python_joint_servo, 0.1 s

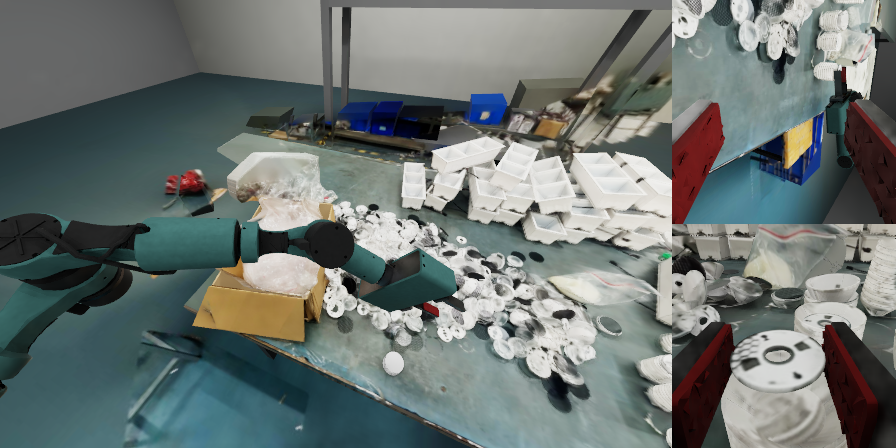R joints 60 -46 80 86 -123 -68 -7, 372 -652 73, 98 -18 -12, -19 -98 -1, 32. L joints -40 104 15 -66 -146 28 -35, 559 -203 200, -16 -83 -53, -15 -51 85, 44. Base. Camera 389 -1 601, 70 0 -72, 0 -100 0
right.servo_j([1.052, -0.810, 1.403, 1.495, -2.141, -1.192, -0.123])
right.gripper.move(0.032)
left.servo_j([-0.704, 1.817, 0.262, -1.160, -2.541, 0.494, -0.606])
left.gripper.move(0.044)
base.move(0.000, 0.000, 0.000)

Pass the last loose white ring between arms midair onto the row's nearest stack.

right.gripper.move(0.045)
left.gripper.move(0.042)
